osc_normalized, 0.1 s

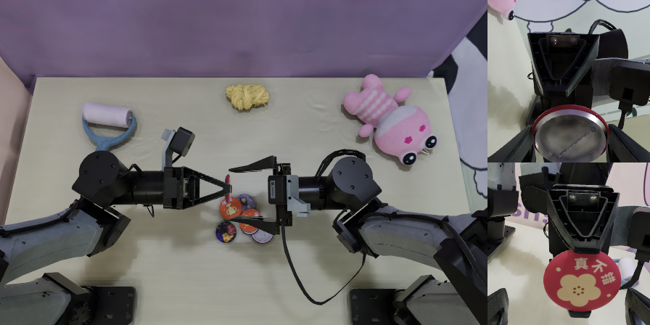R 188 6 172, -2 100 -2, 97 3 26, 80. L 197 31 183, 0 -100 -2, -23 -2 97, 49. Camera 63 -12 744, 30 1 -95, 1 -100 -1

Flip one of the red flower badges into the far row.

[0.000, 0.000, 0.000, 0.002, -0.004, 0.003, -0.62, 0.000, 0.000, 0.000, 0.000, 0.000, 0.000, 0.09]
